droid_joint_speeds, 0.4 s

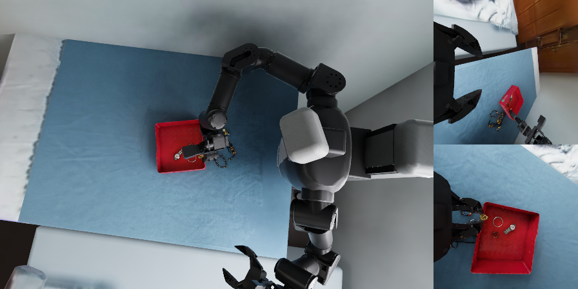R joints -97 -22 99 -99 -154 32 -67, 435 41 114, 26 12 -96, 40 -92 0, 20. L joints 25 27 71 -151 -4 78 -95, 267 445 233, 74 -32 -60, -38 -93 3, 92. Camera 348 179 1253, 2 -18 -98, -99 -13 0

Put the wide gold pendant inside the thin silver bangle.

[0.16, 0.16, 0.10, 0.42, 0.19, -0.05, 0.19, 0.92, 0.00, 0.00, 0.00, 0.00, 0.00, 0.00, 0.00, 0.00]
